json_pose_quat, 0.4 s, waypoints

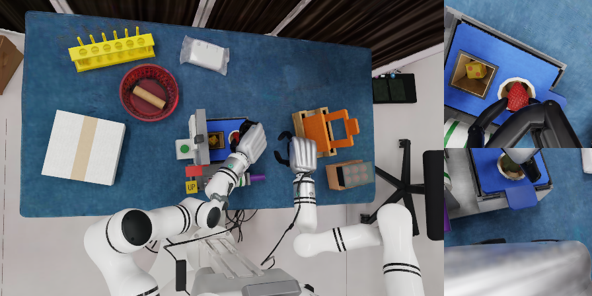R 415 -146 97, 28 45 -85, 96 -18 23, 33, tips -11 96 120, -29 123 146, -26 72 85, -38 80 64, -56 81 57. L 436 -17 99, 1 0 -100, 52 -85 1, 24, tips 22 96 110, 48 122 136, 41 79 83, 54 82 67, 68 86 54. Camera 348 258 949, 6 -25 -97, 0 -97 25
{"right": {"position": [0.415, -0.146, 0.097], "rotation": [0.077, -0.720, -0.637, -0.265], "gripper": 0.033, "thumb": [-0.011, 0.096, 0.120], "index": [-0.029, 0.123, 0.146], "middle": [-0.026, 0.072, 0.085], "ring": [-0.038, 0.080, 0.064], "little": [-0.056, 0.081, 0.057]}, "left": {"position": [0.436, -0.017, 0.099], "rotation": [0.004, 0.963, 0.270, 0.006], "gripper": 0.024, "thumb": [0.022, 0.096, 0.110], "index": [0.048, 0.122, 0.136], "middle": [0.041, 0.079, 0.083], "ring": [0.054, 0.082, 0.067], "little": [0.068, 0.086, 0.054]}}

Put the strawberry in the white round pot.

{"right": {"gripper": 0.038, "index": [-0.029, 0.122, 0.146]}, "left": {"position": [0.435, -0.019, 0.087], "rotation": [0.004, 0.963, 0.270, 0.004]}}
